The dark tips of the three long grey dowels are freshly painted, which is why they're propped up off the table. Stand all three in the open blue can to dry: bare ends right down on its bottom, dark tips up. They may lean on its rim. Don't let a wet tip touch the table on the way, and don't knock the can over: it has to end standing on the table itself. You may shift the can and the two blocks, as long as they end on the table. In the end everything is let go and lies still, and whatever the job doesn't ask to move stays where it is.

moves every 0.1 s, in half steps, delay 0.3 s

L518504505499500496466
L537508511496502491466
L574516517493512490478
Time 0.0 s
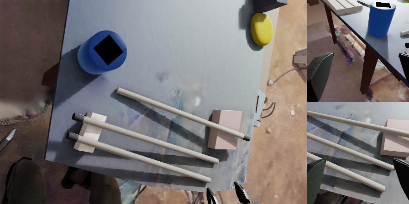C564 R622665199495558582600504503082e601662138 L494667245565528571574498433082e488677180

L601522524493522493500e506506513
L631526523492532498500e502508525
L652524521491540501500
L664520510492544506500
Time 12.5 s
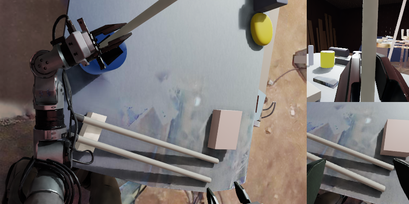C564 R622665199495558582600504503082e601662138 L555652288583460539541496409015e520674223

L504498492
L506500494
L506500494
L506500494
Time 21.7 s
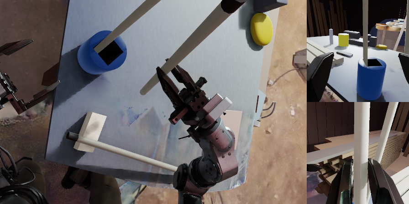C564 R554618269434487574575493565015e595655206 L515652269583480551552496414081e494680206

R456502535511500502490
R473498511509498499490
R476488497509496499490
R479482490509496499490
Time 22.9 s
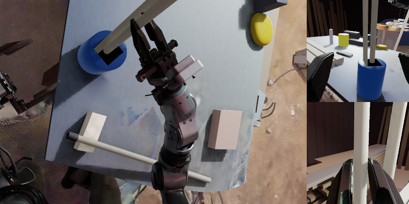C564 R544617284443472578581498559015e581655211 L515652269583480551552496414081e494680206

R483482490506496498490
R483482490507496500490
R484492484510494501490
R485502478516494502490
R481532479514494500490
R475552481513494498490
R470566484511494498490
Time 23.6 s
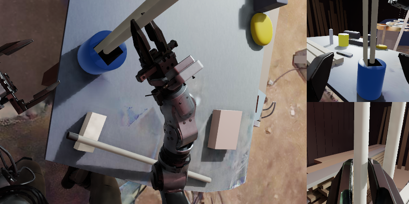C564 R545619284444471578581499558015e581657209 L515652269583480551552496414081e494680206

R467572486511494498490
R469562487511494498490
R472554487511494498490
R475534488509494499490
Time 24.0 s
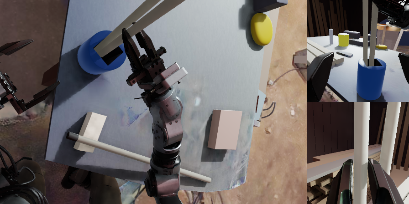C564 R545633283445470578582498557015e581663205 L515652269583480551552496414081e494680206

R475522488509494499490
R478502488509494499490
R478490488509494499490
R479488490504494499490
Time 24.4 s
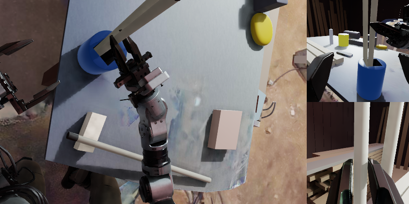C564 R544644283445469578582497557015e579666202 L515652269583480551552496414081e494680206

R479488490504494499490
R479490490504492499490
R479488490504492499490
R480488492504494499490
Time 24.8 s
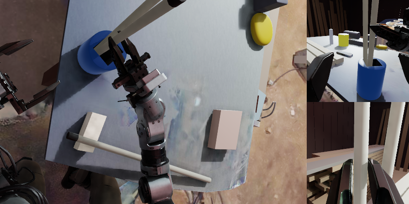C564 R544644283445468577582496557015e579667202 L515652269583480551552496414081e494680206

R480488492503494498490
R480488492503494498490
R480488492504494499490
R480488492504494499490
R480488492504494499490
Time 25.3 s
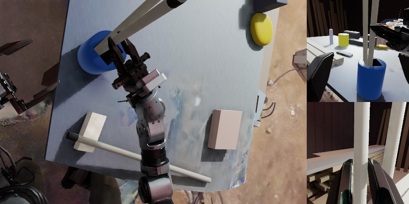C564 R544644283444468577582496558015e579667201 L515652269583480551552496414081e494680206

R480488492504494499490
R477482491504494499490
R474476491506494498490
R470478491508494497490
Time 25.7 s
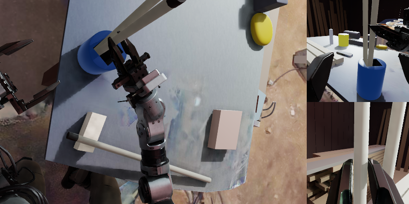C564 R544644283444468577582496558015e579667202 L515652269583480551552496414081e494680206

R466480489511494498490
R471486488512494499490
R475492488509494499490
R479492490507494500490
R477490491504492499490
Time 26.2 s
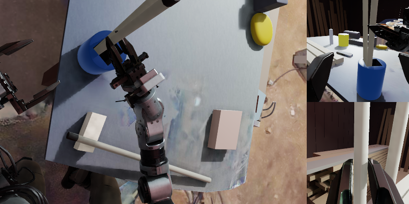C564 R543644283444468576582495558015e579667202 L515652269583480551552496414081e494680206

R478492493504494499519
R480492492503494498519
R480492492504494499516
R479486490506494498500
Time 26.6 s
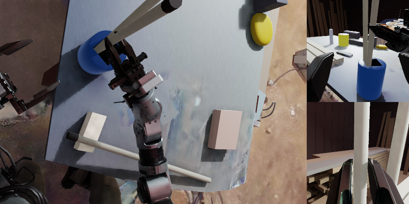C564 R542644283444466576582494558017e578667202 L515652269583480551552496414081e494680206

R482484491506494498500
R481484489504494499500
R481484489504494499500
R482482491507494500500
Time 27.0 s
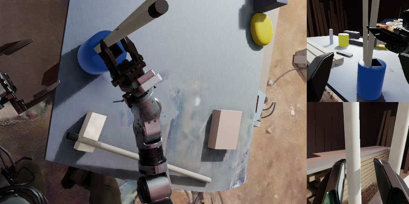C564 R542645283444467576581494558033e578667202 L515652269583480551552496414081e494680206

R480482492507494500500
R482484491507494500500
R482482491507494500500
R481480489507494500500
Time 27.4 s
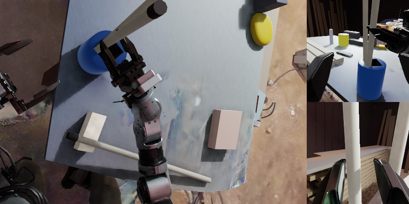C564 R542646283444468576581495558033e578667202 L515652269583480551552496414081e494680206

R482482491506494501500
R482482491504494499500
R480482492506494498500
R481480489507494500500
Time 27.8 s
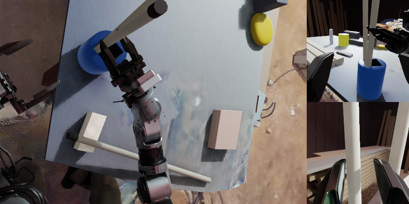C564 R542646283444467576581494558033e578667202 L515652269583480551552496414081e494680206

R482482491507494500500
R482482491507494500500
R482482491507494500500
R482482491507494500500
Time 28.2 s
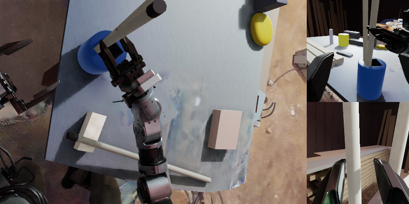C564 R542645283444468576581494558033e578667202 L515652269583480551552496414081e494680206

R482482491507494500500
R493484476503494498500
R505486461502494496500
R519492434494486484500
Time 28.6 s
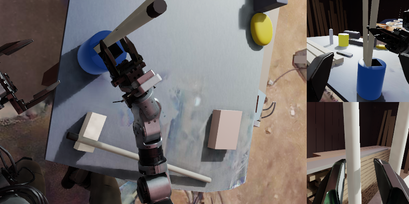C564 R542646283444467576581494558033e578667201 L515652269583480551552496414081e494680206

R529498418485482474500
R537506398477474465500
R538514388470472462500
R547524387468472459500
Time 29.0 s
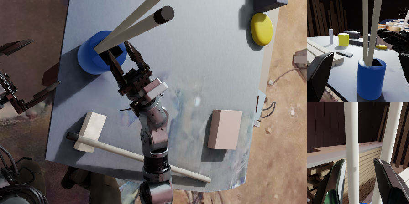C564 R550649275441478578580491559033e585670195 L515652269583480551552496414081e494680206

R551530386466472460500
R554536387464472461515
R555540388464474461515
R556542390464474461509
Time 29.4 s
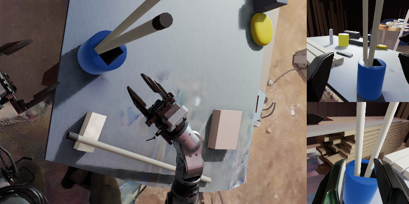C564 R561656257430511570569486571033e602669184 L515652269583480551552496414081e494680206

R558544393463476460500
R561546397465476459500e541450439
R562550395465476459500e530450437
R566554400467478457500
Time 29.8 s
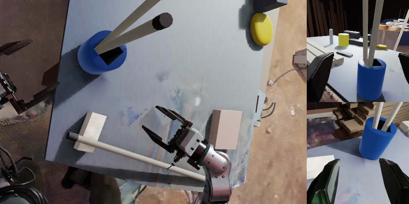C564 R574665238429545554556488582047e614661173 L515652269583480551552496414081e494680206

R569554403467478455500
R558550415474480462500
R553546425478482467500e508444451
R534536450488488479500e503456462
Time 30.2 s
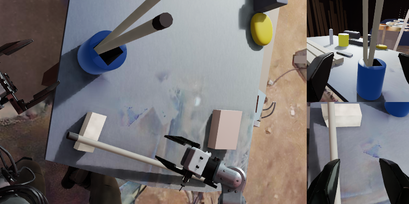C564 R586676219439572531543497590047e619651162 L515652269583480551552496414081e494680206

R522528468495492489500
R503516486
R502506496
R502498503
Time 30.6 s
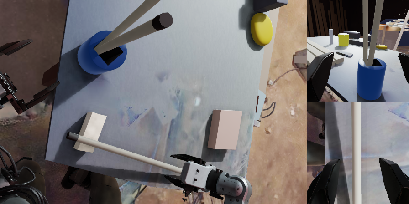C564 R593683208449584518536502593047e620644155 L515652269583480551552496414081e494680206

hold
hold
hold
R494514506
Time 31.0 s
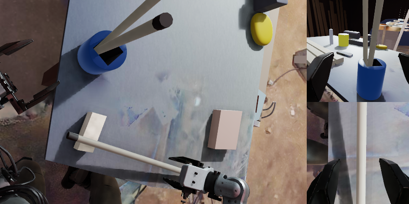C564 R593684207448584518535502594047e620644154 L515652269583480551552496414081e494680206

R485526510
R473546511
R468556510
R468554507
R471546503
R481532501499500498460
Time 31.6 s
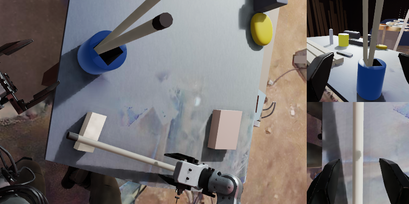C564 R590690210448583519536500593047e620647156 L515652269583480551552496414081e494680206

R487522499499500498460
R493512497500500500466
R493506497498498501485
R494504499498498501485
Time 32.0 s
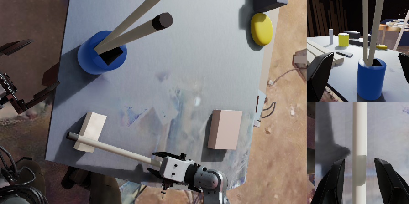C564 R586696211449584519536501593025e619651158 L515652269583480551552496414081e494680206

R495506496498500501485
R495506496
R497504495
R497504495
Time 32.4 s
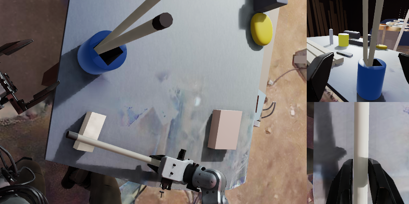C564 R586696211449584519535500594015e619651158 L515652269583480551552496414081e494680206

R497504495
R497504495
R497504495
R497504495
R497504495
R497504495
R497504495
R497504495
R496488498
R496472498
R493436504502502506490
R490404514509500510490
R483378528520506525490
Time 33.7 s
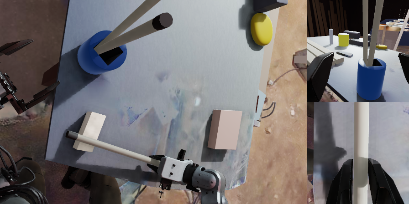C564 R586696211449584519536500593015e619651158 L515652269583480551552496415081e494680206

R477366537529512536490
R471360551535516544490
R469362557538516546490
R465368562537516548490
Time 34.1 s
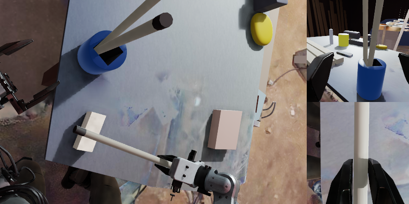C564 R585681215444578527540498592015e620649160 L515652269583480551552496415081e494680206

R466376564534518547490
R465382570532518548490
R465388574531518546490
R463394578531518546490
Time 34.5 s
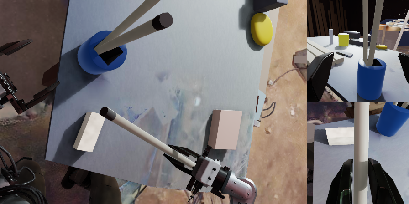C564 R579658225430552548551490586015e619653166 L515652269583480551552496415081e494680206

R463398581531518546490
R462404586531518546490
R459406590533518545490
R457408597533518543490
